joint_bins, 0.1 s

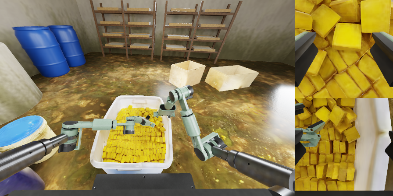R joints 142 -103 -92 -89 -8 115 22, 623 -139 441, 41 -1 -91, -1 -100 1, 75. L joints 33 92 -9 -60 -24 40 -56, 695 -52 285, 51 -44 -74, -65 -76 1, 56. Torso joints 159. Base. Camera 102 -2 1027, 79 -2 -61, -1 -100 2

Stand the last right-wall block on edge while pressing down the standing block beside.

128 128 128 128 128 128 128 255 128 126 130 129 124 123 134 192 128 128 128 128
